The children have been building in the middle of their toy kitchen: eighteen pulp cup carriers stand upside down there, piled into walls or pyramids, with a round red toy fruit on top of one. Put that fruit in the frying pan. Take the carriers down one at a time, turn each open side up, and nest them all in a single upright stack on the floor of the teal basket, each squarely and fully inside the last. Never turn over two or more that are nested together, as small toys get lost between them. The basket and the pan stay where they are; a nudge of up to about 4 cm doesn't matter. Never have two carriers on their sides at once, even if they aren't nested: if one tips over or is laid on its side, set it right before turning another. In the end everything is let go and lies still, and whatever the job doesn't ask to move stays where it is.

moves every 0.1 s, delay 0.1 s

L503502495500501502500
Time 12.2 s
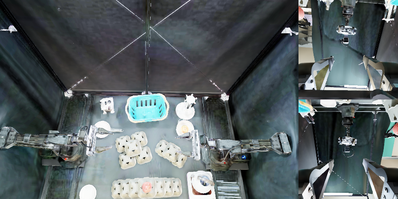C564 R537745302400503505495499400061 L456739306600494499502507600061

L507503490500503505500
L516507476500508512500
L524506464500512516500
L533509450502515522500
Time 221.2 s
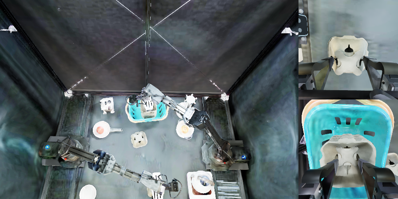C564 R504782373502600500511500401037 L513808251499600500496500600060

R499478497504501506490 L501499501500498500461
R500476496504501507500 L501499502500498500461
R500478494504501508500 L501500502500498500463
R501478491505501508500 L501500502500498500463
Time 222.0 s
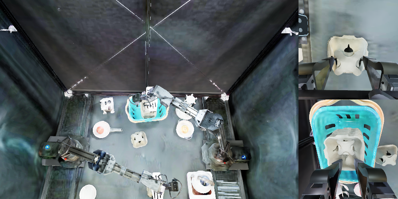C564 R505770369483598512507513401023 L513807252499600500495500600058

R502487482506503514500 L487432527493502481490
R501490480505502514500 L481427538492503475490
R502492480505502514500 L478431547492503468490
R501494479504502514500 L475440550493503465490
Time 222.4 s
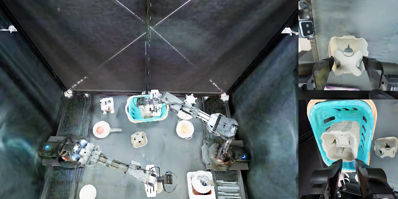C564 R506765363467592520502522402023 L508787260520598492499509600059

R501495478504502515500 L474451550495502463490
R501495479504502515500 L474458549496501461490
R503494464504501524500 L475464548499500460490
R505492451504501532500 L476469546500499459490
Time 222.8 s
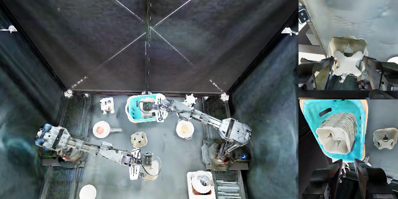C564 R507762356451583526495528404023 L499769277561578485506515599059

R504490440501499538500 L479475545502498459490
R504493436498497539500 L480479543503497459490
R503497437495495538500 L482484539505496463490
R503498436492493537500 L483488535505494466490
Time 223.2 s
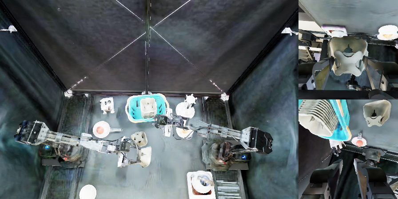C564 R508756336419552527484526405023 L491758292591539487510510599058

R500501437489491534500 L487493529504494472490
R496502435489487533500 L489497524504494477490
R484502441491486527500 L492502516504496485490
R475505449490487521500 L495507511503497492490
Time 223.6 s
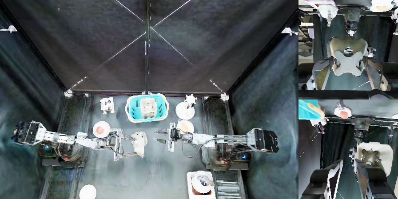C564 R507753314402515514487508401023 L487753301600505494505503600058

R463509471493492510500 L498510507502498497490
R455510487496496503500 L499511505
R456508497 L499512503
R461506498 L499512503501499503490
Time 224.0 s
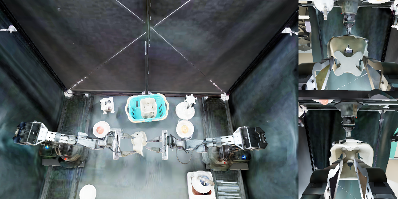C564 R496753305400501505495500400023 L486752302600497496504501600058

R472506499 L499513503501499503490
R480507499 L500512502501500503490
R488507498 L500510502
R492507498 L500505501
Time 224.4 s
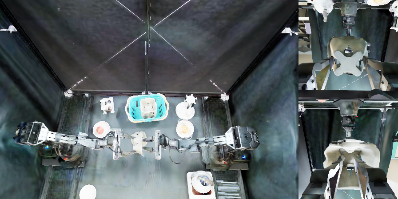C564 R489753305400501505495500400023 L486754303600499497503501600058

R494507498 L500503501
R494506498
R494506498
R495506498
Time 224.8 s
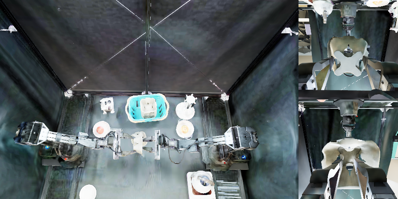C564 R488753305400501505495500400023 L486755303600500497503500600058

R496505498
R498503498
R499502499
hold
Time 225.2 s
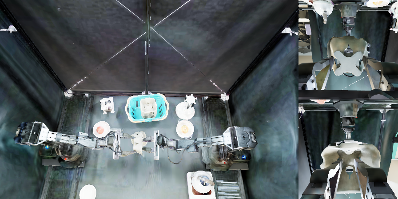C564 R487755305400502505495499400023 L486755303600500496504501600058

hold
hold
R500499500500500500538
R500500500500500500538
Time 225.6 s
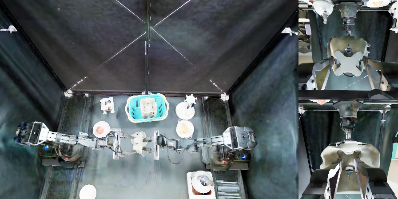C564 R487755305400502505495499400029 L486755303600500496504501600058

R500500500500500500525
R500500501500500500517
R500500501500500500517
R500500500500500500516
R500500501500500500516 L499501499500500500514
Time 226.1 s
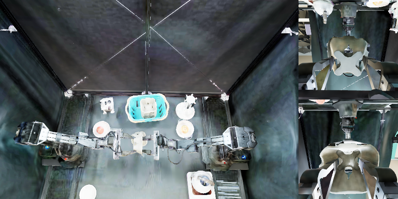C564 R487755304400502505495499400044 L486755303600500497503501600058

R500500501500500500516
R506500503501501499516 L494501500
R511500506501502499516 L488502500501499501500
R521499520504505493516 L477509504506499505500
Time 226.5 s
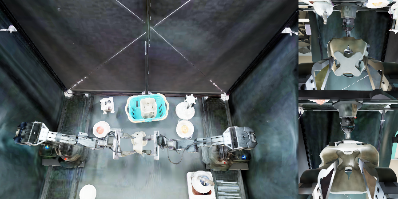C564 R487754304400502505495499400044 L485755304600501497503501600060

R527500532507507487516 L470516507511498509500
R527501551510510477517 L471529513518498516500
R525502560512512471516 L475539519523498521500
R520500565512511467516 L483546524525499525500
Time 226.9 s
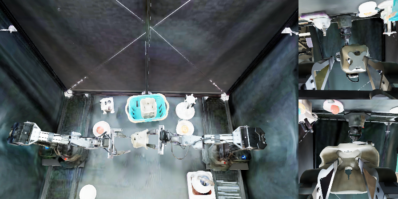C564 R495755315403520513488508401044 L476762306599514500502484599060

R515499565510510465516 L488549525525500527500
R512500563506507464516 L493549525523502528500
R509501562503505463516 L498548524522504528500
R507504561500503462516 L502540523518505525500
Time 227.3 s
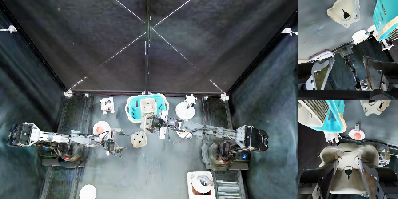C564 R500755337422556527486526405044 L472781314589545508515455588060

R506505560498501461516 L504536521515506523500
R506507558494499462516 L505528517511505518500
R506509557491498462516 L505523514509504515500
R506512549489497466516 L506513510506503510500
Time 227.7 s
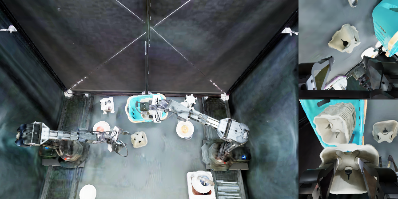C564 R501759358456587524499526403044 L472794321575566511536446576060

R506513541488497470516 L506508507504501507500
R505514530490497478516 L505502504502500503500
R505516523492497484516 L505497502
R504512514495498491516 L504496502
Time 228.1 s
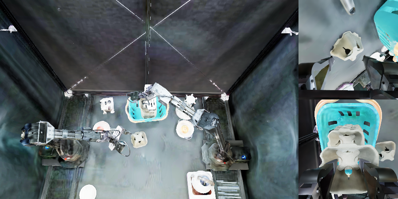C564 R502765371487599510509511401044 L472798323569571511543447573060

R504509508497499495516 L504495502
R503502504499499498516 L504495502
R503497502500499500516 L505495501
R503494502500499501516 L504496501
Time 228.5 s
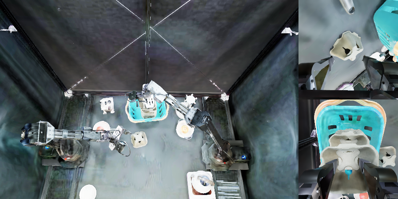C564 R503770373494600506511506401045 L472798323569571511543446573060

R504494502500499501516 L502497501
R504494501500499500516
R504493502500500501516
R503494501500500501516
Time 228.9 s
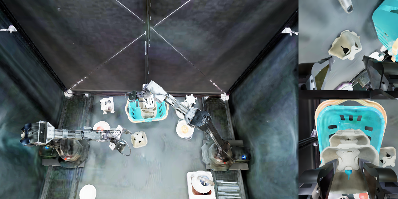C564 R503770373494600505511506401045 L473797323570571512542446573060

R502494501500500501516
R502495500500500501516
R501495499500500501516
R501496499500500500516
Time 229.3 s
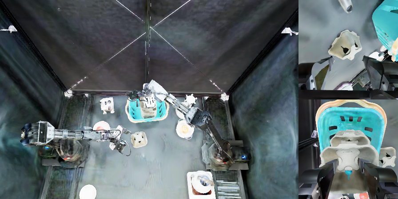C564 R503769374494600505511506401045 L473797323570571512542446573060

R500499499500500500516
R500500500500500500516
R499500501501500500516
R500500500500500500516
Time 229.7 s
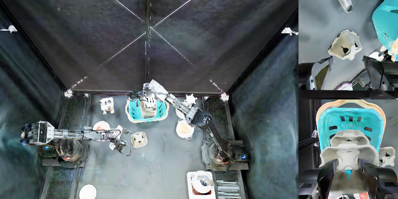C564 R504769374494600505511506401045 L473797323570571512542446573060

R500500500500500500516
R500505500500500499516 L502500500501502504500
R499509500499500498516 L504500501502503507500
R500522500497500495516 L509501502505509516500
R500534499496500493516 L513503502506514525500
R499538499496500493516 L516503503506518531500
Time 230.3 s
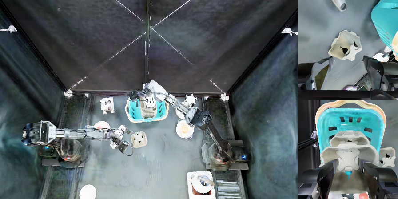C564 R504771374496600504511505401045 L475797324561579510554449568060

R500536499496500494516 L517502504505520534500
R500529498497500496516 L518503505502522534500
R499524498498500497516 L517503505500522533500
R500517498499500497500 L514508505498519529500
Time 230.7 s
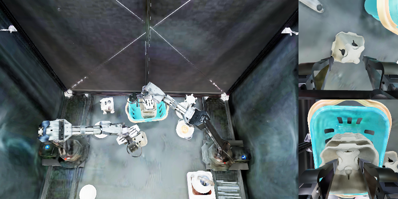C564 R504779374500600502511502401045 L481798325527596504584474547060

R500512498 L513512504498517525500
R500511498499499498496 L508519502498512515500
R500510497 L504523501499507508500
R499503497 L501518500499503503500
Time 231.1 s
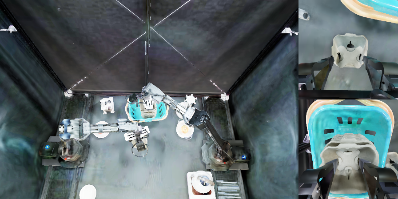C564 R504781374500600502511502401043 L485803326502600500595499531060

R499495497 L501512500
R499489497500500501480 L501505500
R499487497501500503480
R498484496503500504489 L499500500500501500461
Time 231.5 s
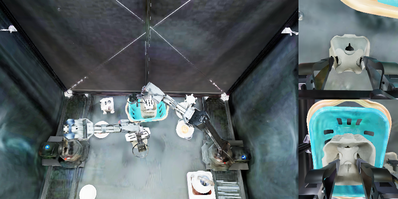C564 R504779374501600501511501401029 L486808327500600499595500530060

R499479495503500505500 L499499500500501500461
R500479493504500506500 L499499500500501500466
R500481491504501507500 L499499500500501500466
R500482488505501509500 L499492500500501500466
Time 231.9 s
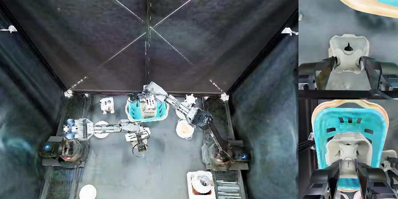C564 R504773373495600505511506401023 L486808327500600499595500530055

R500484485506501511500 L499485500500500499490
R500484484506501512500 L499466497500494495490
R500485483506501512500 L501448494501490489490
R501489482505502512500 L500437488501482481490
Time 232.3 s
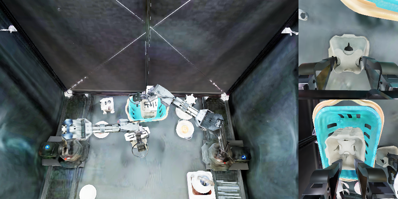C564 R505768370483598513508514401023 L485802326502600499595498533055

R500491480505502513500 L497437482500477476490
R501493480505502513500 L496444478497475471490
R501494479505502513500 L497451475495476469490
R501495479504501513500 L498459476491477468490
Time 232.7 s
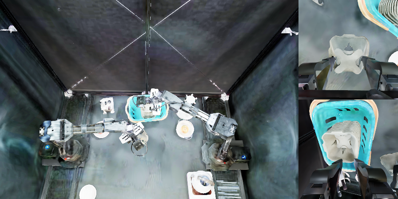C564 R506764364468593520502522402023 L485781322531595503576473559055

R500495479504501513500 L499464477489478467490
R502495467504502521500 L499469478486480466490
R504494454505502529500 L500472478484483466490
R504492444504500535500 L500476479481486466490
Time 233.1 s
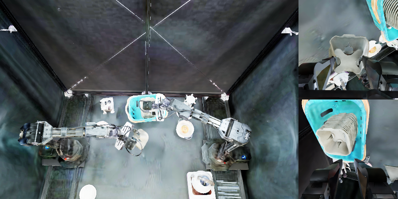C564 R507760356450582527494528404023 L485768315565576504542459581055

R504495440502498536500 L501479480480488466490
R505498440498497536500 L501482480478490466490
R504500439495495535500 L502483479477493465490
R502503439492493534500 L502486481477496468490
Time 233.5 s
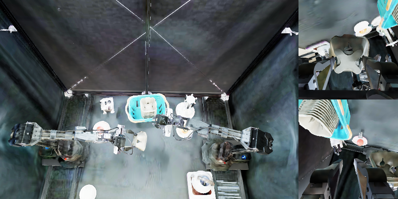C564 R508756336419552528484526405023 L486760310590543502512471595055

R500503439490491533500 L501489482478499470490
R496504440489488529500 L501494484483501476490
R493505441489486527500 L501499486487502481490
R480508452491488519500 L500502489491502488490
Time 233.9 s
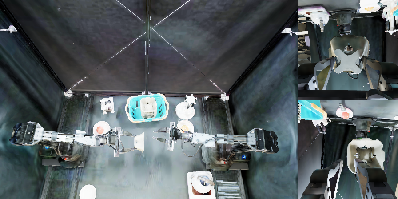C564 R508752316403516516485508401023 L486754306600509499502493600055

R468509463493490513500 L500504491493502492490
R460511479496494505500 L499508493496502497490
R457508490498497501500 L499508493
R462507496 L499509494
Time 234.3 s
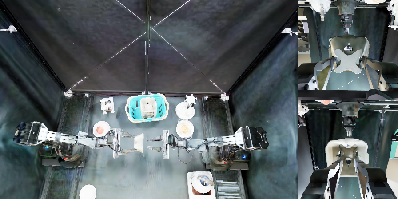C564 R498753305400501506494500400023 L486752305600498498502500600055

R467507496 L499510494500502502490
R476508496 L500509495500502502490
R483508496 L499509495
R489508495 L499507496
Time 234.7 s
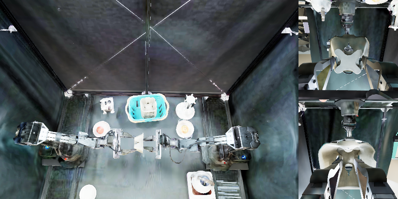C564 R489753306400501506494500400023 L486753304600498498502501600055

R493508495 L500504497
R495508495 L500502498
R495508495
R495508495
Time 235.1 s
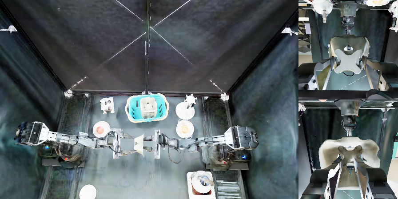C564 R488753306400501506494500400023 L486755303600499497504501600055

R495508495
R497505496
R498503498
hold
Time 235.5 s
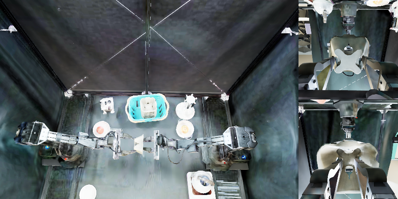C564 R487754305400502505495500400023 L486755303600499496504501600055

hold
hold
hold
R500500500500500500538
R500500500500500500538
